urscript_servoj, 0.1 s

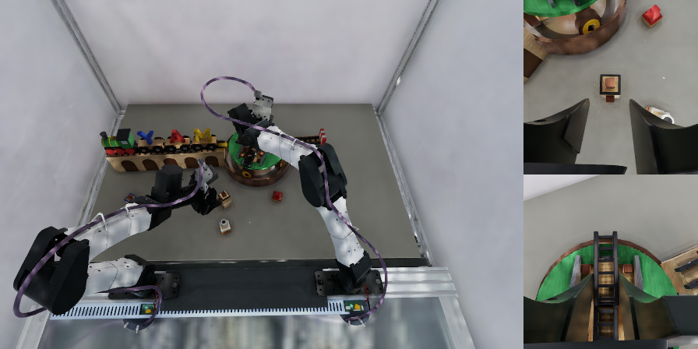R joints 37 130 110 -27 48 38, 514 -50 118, 81 -30 -50, -36 -93 -1, 32. L joints -26 67 27 5 25 16, 258 109 93, 48 -71 -51, -82 -57 1, 51. Camera -184 -23 902, 54 -2 -84, -2 -100 2
servoj([0.6500, 2.2734, 1.9214, -0.4665, 0.8451, 0.6667]) # right
rq_move(159) # right
servoj([-0.4573, 1.1698, 0.4665, 0.0904, 0.4333, 0.2794]) # left
rq_move(100) # left

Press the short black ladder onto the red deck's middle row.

servoj([0.6551, 2.2849, 1.9513, -0.4856, 0.8533, 0.6672]) # right
rq_move(202) # right
